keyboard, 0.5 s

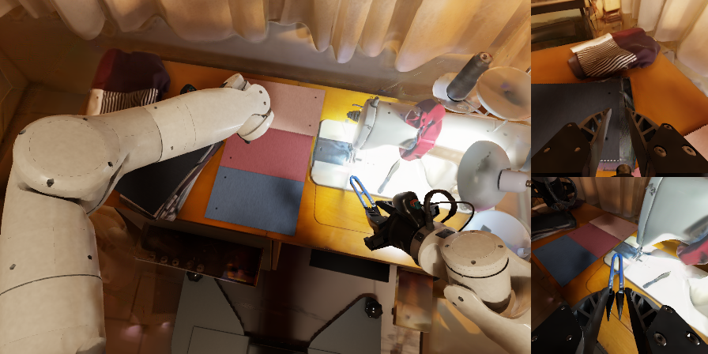R 211 703 231, -32 71 63, 89 0 46, 26. L -179 743 453, -53 77 36, 55 0 83, 22. Camera 800, -1 92 40, 100 1 0

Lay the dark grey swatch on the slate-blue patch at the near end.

R> x26 L> a8 f1 s1
